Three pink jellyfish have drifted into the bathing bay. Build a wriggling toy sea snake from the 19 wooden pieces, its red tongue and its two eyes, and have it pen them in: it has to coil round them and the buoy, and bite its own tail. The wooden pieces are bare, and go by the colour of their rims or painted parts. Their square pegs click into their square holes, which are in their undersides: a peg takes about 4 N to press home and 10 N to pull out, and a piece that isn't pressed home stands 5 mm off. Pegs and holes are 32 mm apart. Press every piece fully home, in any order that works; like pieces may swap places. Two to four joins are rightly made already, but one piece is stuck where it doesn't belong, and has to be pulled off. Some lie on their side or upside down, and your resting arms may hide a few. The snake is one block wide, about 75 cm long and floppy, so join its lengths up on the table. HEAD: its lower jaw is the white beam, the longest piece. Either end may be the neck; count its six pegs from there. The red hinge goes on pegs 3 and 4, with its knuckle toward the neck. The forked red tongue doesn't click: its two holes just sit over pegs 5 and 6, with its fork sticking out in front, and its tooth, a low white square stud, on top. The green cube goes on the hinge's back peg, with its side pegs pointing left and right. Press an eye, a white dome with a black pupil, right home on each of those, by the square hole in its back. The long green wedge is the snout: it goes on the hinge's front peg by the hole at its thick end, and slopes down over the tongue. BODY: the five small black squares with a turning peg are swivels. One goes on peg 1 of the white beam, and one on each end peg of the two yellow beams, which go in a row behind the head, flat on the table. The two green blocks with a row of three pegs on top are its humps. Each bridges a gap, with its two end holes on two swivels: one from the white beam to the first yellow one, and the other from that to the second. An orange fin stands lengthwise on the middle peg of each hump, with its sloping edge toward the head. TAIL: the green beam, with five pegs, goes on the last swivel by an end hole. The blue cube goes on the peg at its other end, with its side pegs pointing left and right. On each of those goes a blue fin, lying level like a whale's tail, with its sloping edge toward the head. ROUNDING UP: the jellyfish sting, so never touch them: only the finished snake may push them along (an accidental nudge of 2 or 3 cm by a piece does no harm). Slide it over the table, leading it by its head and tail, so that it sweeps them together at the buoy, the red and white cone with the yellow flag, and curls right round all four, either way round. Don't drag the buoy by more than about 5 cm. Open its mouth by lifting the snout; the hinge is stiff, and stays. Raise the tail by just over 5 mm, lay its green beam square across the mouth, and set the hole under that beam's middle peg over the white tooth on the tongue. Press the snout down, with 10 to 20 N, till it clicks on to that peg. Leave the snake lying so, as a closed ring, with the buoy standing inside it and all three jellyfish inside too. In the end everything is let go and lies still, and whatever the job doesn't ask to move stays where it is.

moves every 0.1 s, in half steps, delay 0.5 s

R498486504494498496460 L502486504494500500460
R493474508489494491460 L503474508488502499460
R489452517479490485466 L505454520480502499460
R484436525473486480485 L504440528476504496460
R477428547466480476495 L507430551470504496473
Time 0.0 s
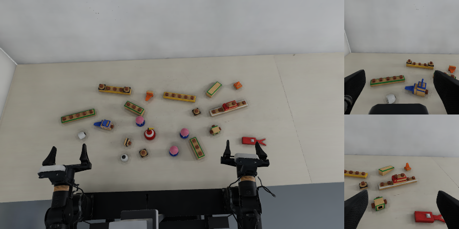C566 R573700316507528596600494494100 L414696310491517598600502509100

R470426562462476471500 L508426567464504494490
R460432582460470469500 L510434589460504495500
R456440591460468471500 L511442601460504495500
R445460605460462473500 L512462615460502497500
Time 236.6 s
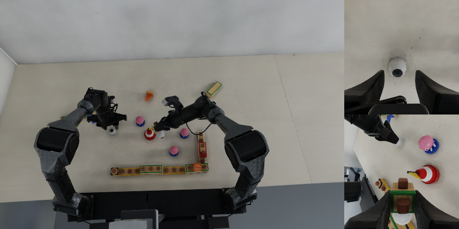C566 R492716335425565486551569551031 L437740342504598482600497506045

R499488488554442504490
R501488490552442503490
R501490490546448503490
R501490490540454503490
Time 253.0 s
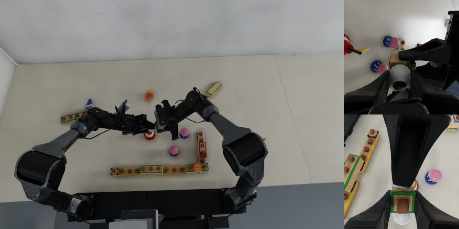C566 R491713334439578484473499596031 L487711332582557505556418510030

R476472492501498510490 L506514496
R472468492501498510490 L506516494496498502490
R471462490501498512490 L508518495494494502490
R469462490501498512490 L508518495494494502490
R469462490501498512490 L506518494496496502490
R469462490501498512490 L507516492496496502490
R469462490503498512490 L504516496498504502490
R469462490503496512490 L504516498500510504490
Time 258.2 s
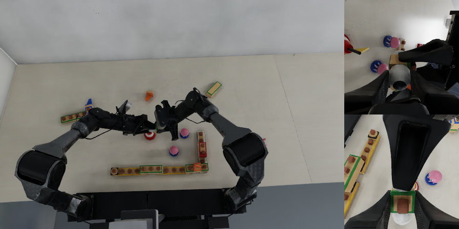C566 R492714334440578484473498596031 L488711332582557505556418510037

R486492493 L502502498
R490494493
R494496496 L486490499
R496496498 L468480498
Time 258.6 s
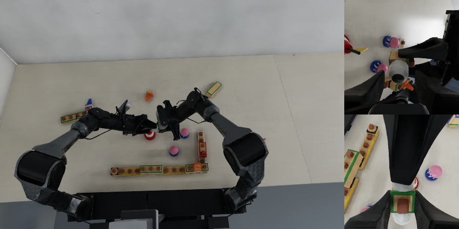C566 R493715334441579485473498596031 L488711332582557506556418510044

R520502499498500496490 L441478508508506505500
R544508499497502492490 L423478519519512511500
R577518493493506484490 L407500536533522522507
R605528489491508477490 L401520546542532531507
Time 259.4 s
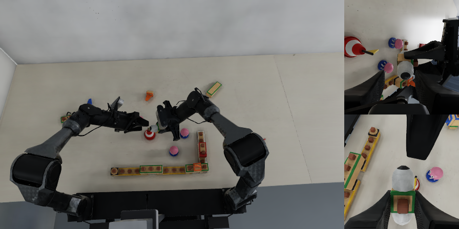C566 R494714334441579484474500597031 L478709335580560505560420504046

R632528441478512468490 L369550543533546540500
R616524440480510473490 L365550539529546542500
R590526446483508479490 L362546531525546542500
R571530453485506483490 L362544527521546542500
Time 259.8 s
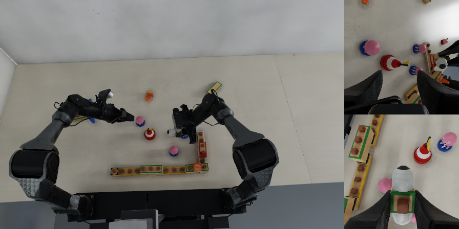C566 R514719330451585482481510598031 L460714344568573507571436472050

R546536467491504487490 L360542521517548539500
R529540480495502492490 L359540515513546539500
R517530491 L355538506509546539500
R512522497 L354536502505546538500
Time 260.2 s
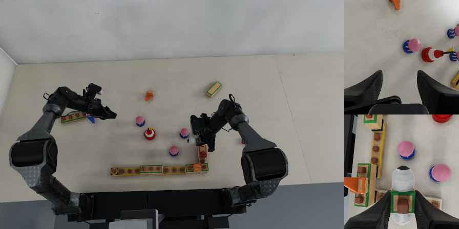C566 R534723322463590476490522597031 L439721352551585508573461443050

R510514497 L358532495502544536500
R510512497 L362530491500544534500
R510512495 L381528486496538528500
R510512495 L395526485494532524500
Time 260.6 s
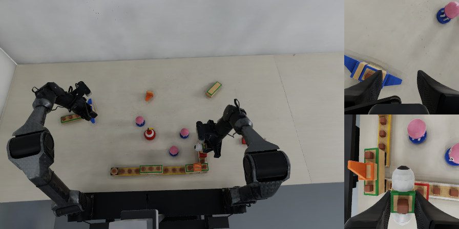C566 R540727317468591472494527596031 L415728357533594507561484423051

R508508497 L419530487495526518500
R506506498 L437532488495520514500
R504502498 L462538491495512510500
L478542499500508506500
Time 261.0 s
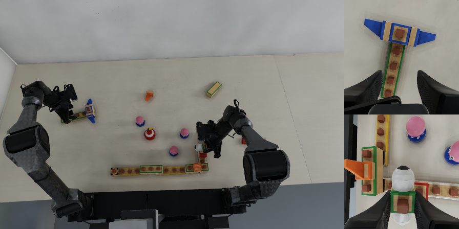C566 R541728318468591473494527596031 L392732357514599504542497409051

L488530501
L494520500
L496512498
L496510496
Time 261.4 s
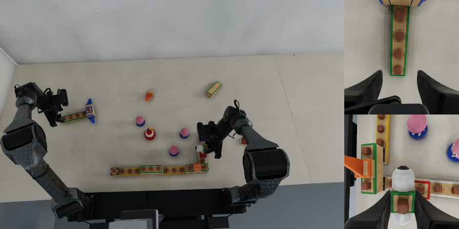C566 R542729317469591472494527596031 L379737355505600499530497404051

L498510496
L498508496
L498506498
hold
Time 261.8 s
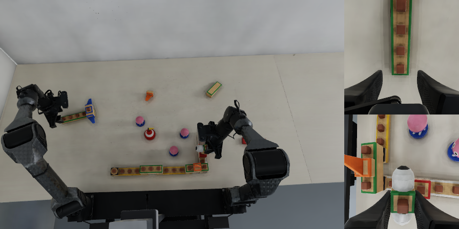C566 R542729317469591472494528596031 L377740356503600500527499404051

hold
hold
hold
R498502500
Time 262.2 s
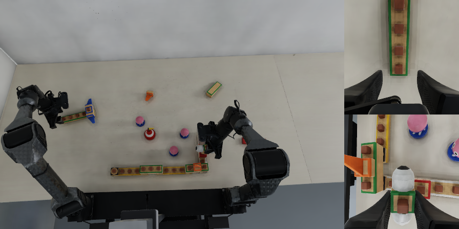C566 R542729317469591472494528596031 L377741355503600499527498404051

R498506500
R498506500
R498508500
R494506500
R492504497502500500490
R490502497
R488502495
R490500497
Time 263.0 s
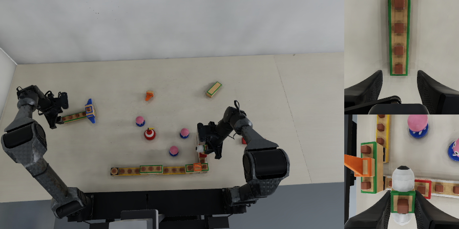C566 R542730317469591472494528596031 L377741355503600499527498404051

R490498497
R490498495
R490498495
R490500495
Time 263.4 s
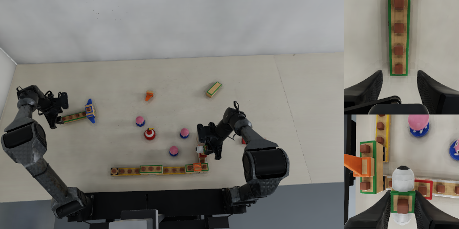C566 R542731316470591472494527596031 L377741355503600499527498404051

R490502495
R490504495
R490506495
R490506495504502496490
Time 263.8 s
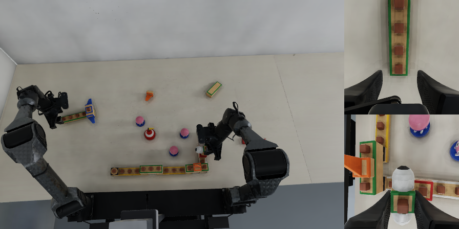C566 R542731316470591473494527596031 L377741355503600499527498404051

R490508495513502489490
R490508495519502483490
R494506498524502478490
R496506498526502476490
R496506500528502474490
R498506500530502474490
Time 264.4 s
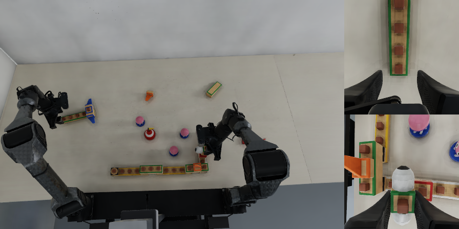C566 R541731316471592475494525597031 L377741355503600499527498404051

R498504502530502474490
R500508504519504483490
R504512506508504495490
R506514498500502498490
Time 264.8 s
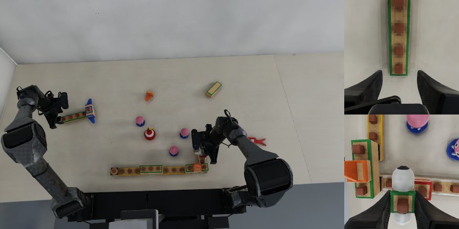C566 R540731315482598487496513599031 L377741355503600499527498404051

R508516495496500498490
R508514495
R511516491494500498490
R511518487492502495490
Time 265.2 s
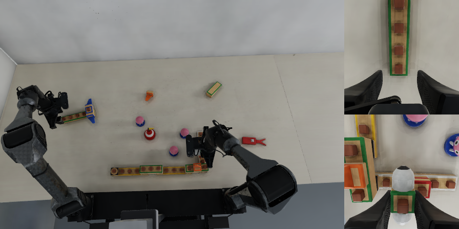C566 R540732315495600499497501600031 L377741355503600499527498404051

R511518485492500495490
R511520483492500495490
R513524479490500493490
R515524479490500493490
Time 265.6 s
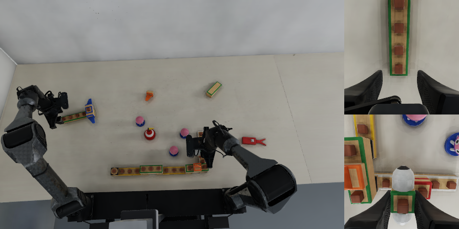C566 R540733315494600499498501600031 L377741355503600499527498404051

R513522481490500493490
R513520481490500493490
R513520481492500493490
R513520483492500495490
R513520483492500495490
R513520481492500493490
R513520481492500493490
R513520481490500493490
R507510490496500498490 L502516502
R500498500500500500490 L504532506
R500500498500500500516 L506542506
R502502496498500500516 L506544504
R502502498498500500513 L506532502
L506522504
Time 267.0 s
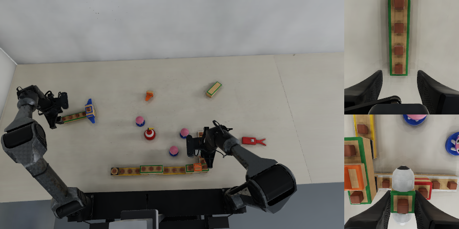C566 R540733315494600499498501600031 L377741355503600499527498404051

R500486500 L506510504
R498472500 L506504504
R498454502 L506502504
R496438506 L506500504
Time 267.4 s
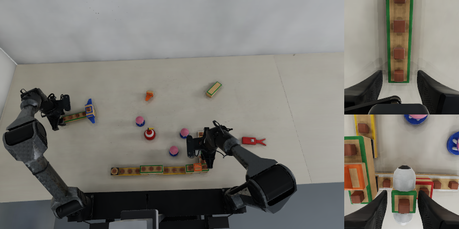C566 R541734314495600498498501600045 L377748355503600498528498404051

R498438504 L506500504
R500444504 L506500504
R500452504 L504500502500502500460
R500456504 L502500502500502500460
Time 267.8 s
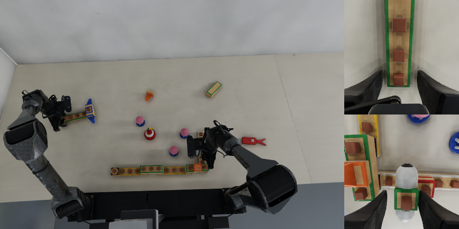C566 R541732313495600497497503600045 L377750355503600499528498404051

R500470504 L502500502500502500464
R500480504 L500500502500500500470
R500488506 L500500502500500500470
R497490508 L500500502500500500470
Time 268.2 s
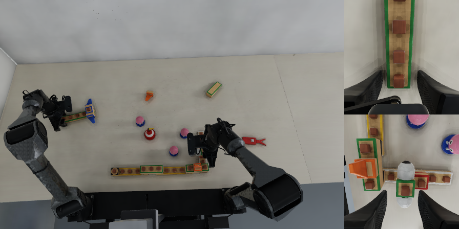C566 R541724313495600497496503600045 L377750355503600499527498404043

R497490508
R497490508
R498492506
R500494502
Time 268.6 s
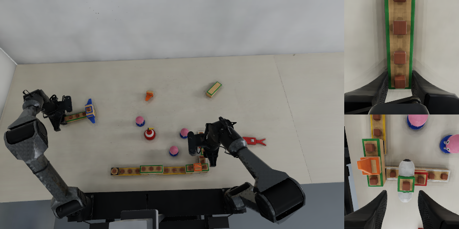C566 R541720313495600496496504600045 L377750355503600499527498404031

hold
hold
hold
hold
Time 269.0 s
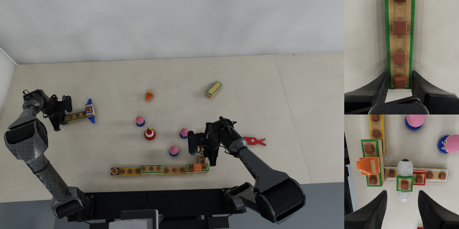C566 R541720314495600497497503600045 L377750355503600499526498404031

R504502506500510500505 L504478500
R505502510500520500505 L508458501
R513506517498536500500 L540442497498488500490
R517508521498546500500 L571430493498478500490
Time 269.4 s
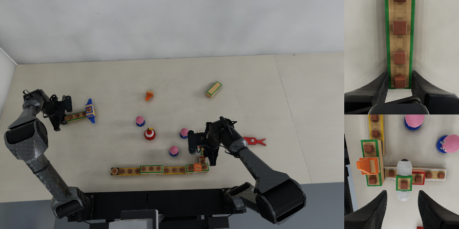C566 R541719314495600498497502600045 L377750355503600499526498404031

R522510528496558500500 L607434485498466502490
R526512532494566502500 L628446472496458502490
R528514534494570502500 L633456459496454502490
R530514534494572502500 L629458452498450502490
R528514532496574504500 L620462444500450502490
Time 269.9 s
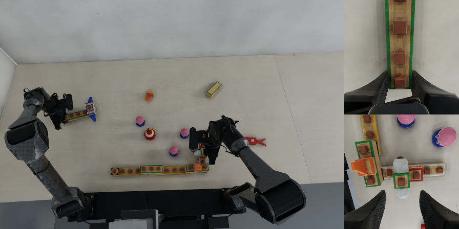C566 R542719316494600498510502599049 L381746356503600499530498405031

R530514532496574504500 L614464439502450504490
R532516532496574504500 L605468433504450504490
R532516532496574504500 L599472428506450504490
R534516532496574504500 L587476422506452502490
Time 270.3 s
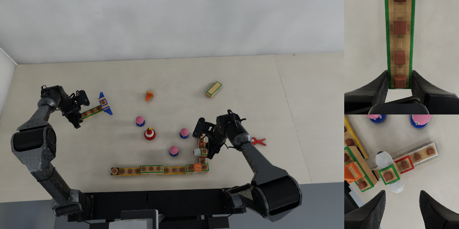C566 R548720320495600497545505589049 L402738352503600496550495413031

R536516530496574504500 L580480417506452502490
R538516529496576502500 L568482412506452500490
R538516527496576502500 L560486410506450500490
R540516527496574502500 L550490407508450501490
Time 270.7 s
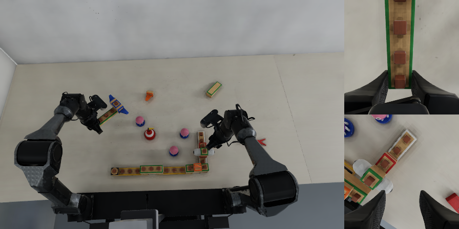C566 R554721324493600496578507562049 L423734341502600495572495431031

R542516525496574504500 L542494405508452499490
R543518523496574504500 L532498406508452499490
R543518521496574504500 L524502409508454499490
R545518521496574504500 L513506421508458499490
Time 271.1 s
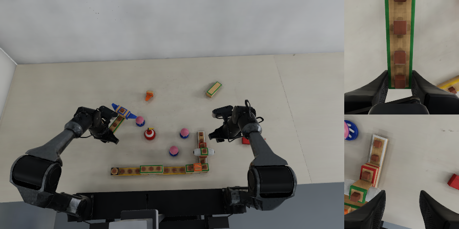C566 R562723328492600496597509524049 L437731326501600496588497452031

R547518519496576504500 L507508432508462497490
R549518517496576504500 L501514448506470496490
R549518515494574504500 L499520460506476496490
R551518513494574502500 L497526478506486496490
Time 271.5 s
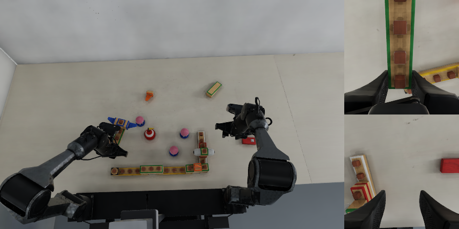C566 R569725331490599496598509482049 L444731308500600498597499477031

R551520509494574502500 L499530490506492498490
R552520507496574504500 L500520500506498498490
R552520505496574504500 L498512504
R552520505496574504500 L496504504
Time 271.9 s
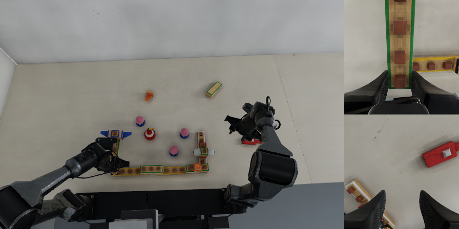C566 R578727332488599497582508443049 L446733296501600499600499497031

R552522503494572504500 L496504502
R546524501496564504500 L494502500
R540524501496558502500 L494502502
R530528502498546502500 L496502500
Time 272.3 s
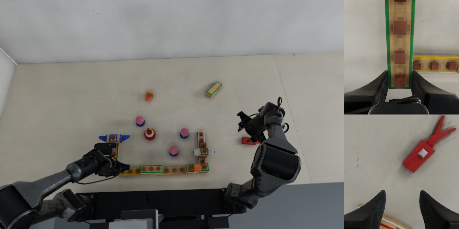C566 R587729332487599498551505414049 L446737294502600501600498503031

R524532502498540502500
R512540503498524502500
R500546504500514502500
R494536502500506502500
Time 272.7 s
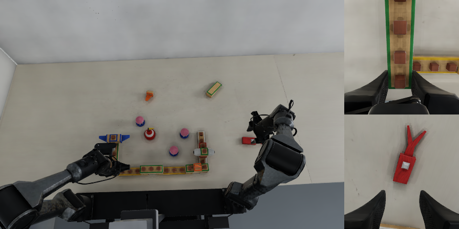C566 R595732331485599499515502401049 L446737294502600502600498503031

R492524497
R494516498
R492514497
R492514497
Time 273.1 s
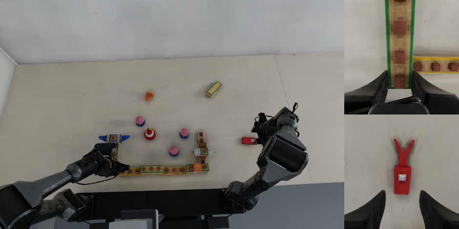C566 R599736332486599501496500400049 L445738294501600502600499502031

R494514498
R494510498
R496506498
R498502498
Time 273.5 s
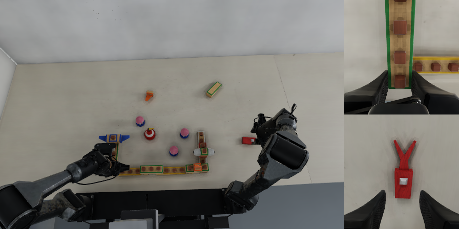C566 R599738332486599502494501400049 L445738294501600502600499502031

R498502500
hold
hold
hold
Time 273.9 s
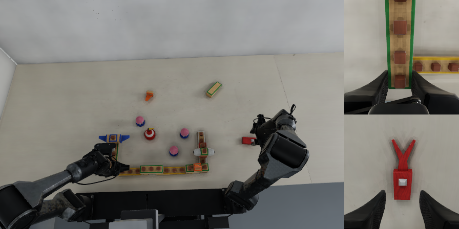C566 R598739332485599501493500400050 L445738294501600502600499502031

hold
L498502500500498498490
L498502500
L498502498
L502502498
hold
L502502498500502498490
L502504498
L502504498
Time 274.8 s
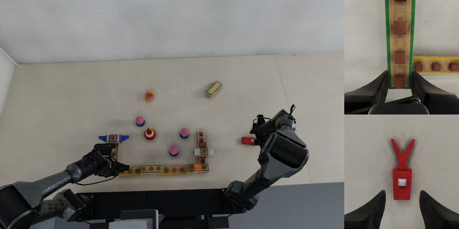C566 R598740331485599501493500400050 L445738294502600503600498502031

hold
hold
L500504498
L500504498
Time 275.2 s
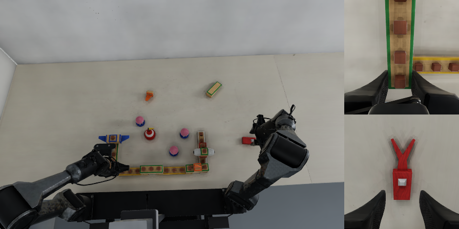C566 R598740331485599501493500400050 L445738294502600503600498502031

L500504498
L500504498
L500508498
L500512498
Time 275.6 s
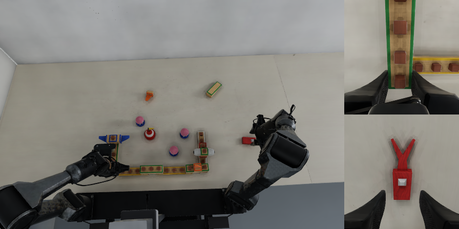C566 R598740331485599501493500400050 L445738294502600503600497502031

L500510498
L500506498
L498504498
L498504498
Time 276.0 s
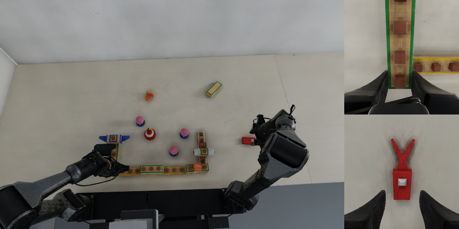C566 R598740331485599501493500400050 L445739294503600504600497501031

L498504498
L498504498
hold
hold
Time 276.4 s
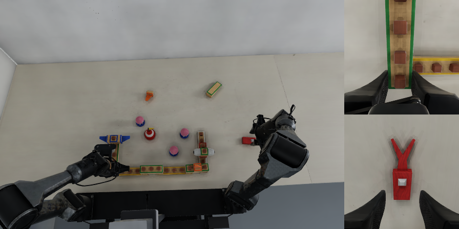C566 R598740331485599501493500400050 L445740294503600504600497501031

hold
hold
L500506498
L502514500
L498514496496500502490
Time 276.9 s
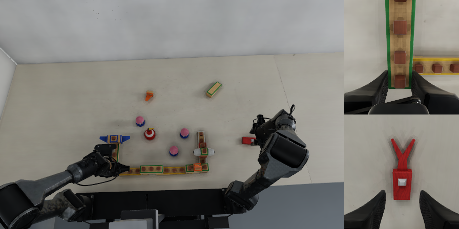C566 R598740331485599501493500400050 L445740294503600503600497501031

L495512492
L495510492
L491510487496500504490
L489512483494500506490
L485512481492500505490
L481514479489500507490
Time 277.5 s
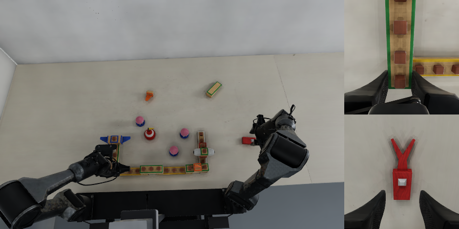C566 R598740331485599501493500400050 L446741294502600503600498501031

L483514479489500507490
L483512479491498507490
L485512481492498505490
L485512481492498505490
L485512481492498505490
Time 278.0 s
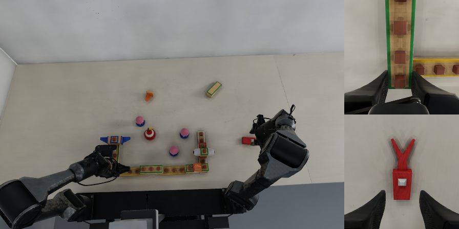C566 R598740331485599501493500400050 L445742293503600503600497501031

L485512481492498505490
L485512481492498505490
L485512479492498505490
L485512479491498507490
R498514500 L493504489496500504490
R496530502 L502498500500502500490
R494540504 L502498500500502500516
R494544504 L500502498498500500516
R496534504 L498502498498500502513
R498524502
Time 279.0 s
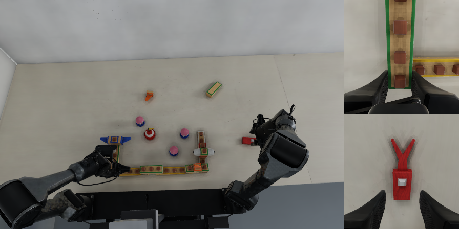C566 R598740331485599501493500400050 L445742293503600502600497501031

R500510502 L500486498
R500504502 L500472500
L500454502
L502440502
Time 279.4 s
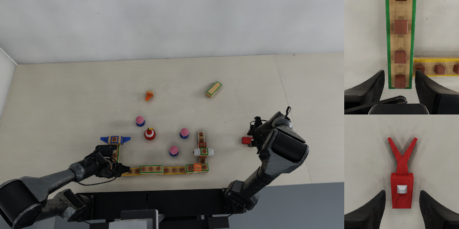C566 R597746331485599501492500400050 L445742293502600502600498501045

L502440500
L502444498
R500500500500500500460 L500450498
R500500500500500500460 L500454498
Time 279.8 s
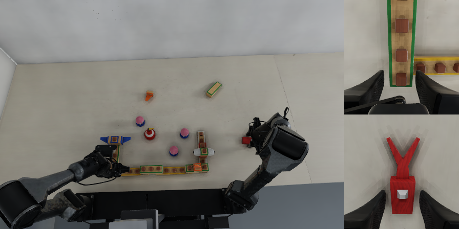C566 R597748332485599501492500400050 L445740293502600501600498501046

R500500500500500500465 L502468500
R500500500500500500470 L502480500
R500500500500500500470 L502488500
R500500500500500500470 L504490500
